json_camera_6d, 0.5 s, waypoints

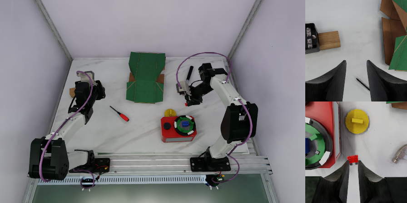R 188 9 942, -59 44 67, -6 -86 51, 17. L -289 -70 962, 5 -62 78, 99 -9 -13, 38. Camera 960, 0 -51 -86
{"right": {"position": [0.188, 0.009, 0.942], "rotation": [-0.803, -0.263, -0.536, -0.060, -0.858, 0.510], "gripper": 0.017}, "left": {"position": [-0.289, -0.070, 0.962], "rotation": [-0.146, -0.779, -0.610, 0.988, -0.086, -0.126], "gripper": 0.038}}

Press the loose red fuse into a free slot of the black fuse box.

{"right": {"position": [0.018, -0.044, 0.925], "rotation": [-0.518, -0.610, -0.599, 0.130, -0.748, 0.650], "gripper": 0.010}, "left": {"position": [-0.148, -0.079, 0.877], "rotation": [-0.385, -0.859, 0.338, 0.690, -0.511, -0.513], "gripper": 0.020}}
